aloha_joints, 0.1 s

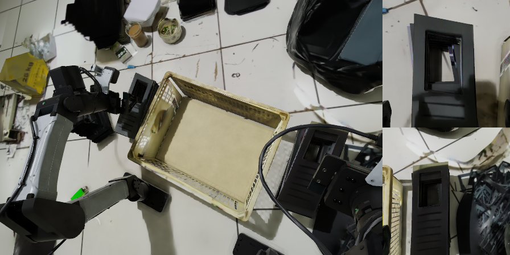R joints -13 76 99 -83 -5 -10, 275 -275 324, 50 -2 -87, -2 -100 1, 98. L joints 32 75 62 -51 13 24, 280 365 173, 49 5 -87, 10 -100 0, 98. Camera 198 -131 756, 11 36 -93, 39 -87 -29
[0.565, 1.303, 1.079, -0.884, 0.226, 0.418, 1.00, -0.226, 1.331, 1.731, -1.455, -0.095, -0.180, 1.00]

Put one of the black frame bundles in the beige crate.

[0.579, 1.295, 0.941, -0.762, 0.241, 0.434, 1.00, -0.226, 1.331, 1.731, -1.455, -0.095, -0.180, 1.00]
